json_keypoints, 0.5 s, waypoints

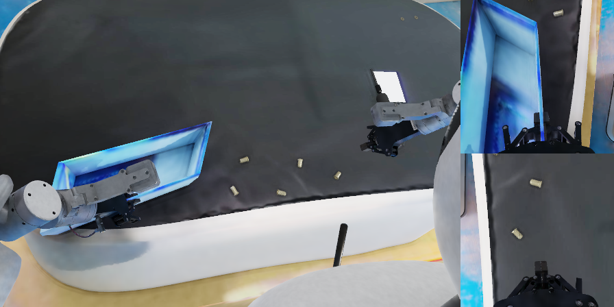R 496 -328 862, 19 39 -90, 97 10 24, 0. L 392 209 820, 45 -57 -69, -89 -35 -30, 3. Camera 1 204 1522, 57 -24 -79, -13 -97 19
{"right": {"points": [473.5, -375.0, 969.9, 486.3, -328.9, 859.4, 505.6, -327.0, 864.3]}, "left": {"points": [338.3, 277.8, 902.6, 382.0, 205.3, 816.7, 402.8, 213.4, 823.6]}}

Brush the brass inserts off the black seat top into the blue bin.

{"right": {"points": [473.8, -374.9, 970.1, 486.3, -328.8, 859.5, 506.0, -326.8, 864.5]}, "left": {"points": [326.3, 275.8, 937.7, 371.5, 203.6, 852.6, 389.3, 210.5, 858.5]}}
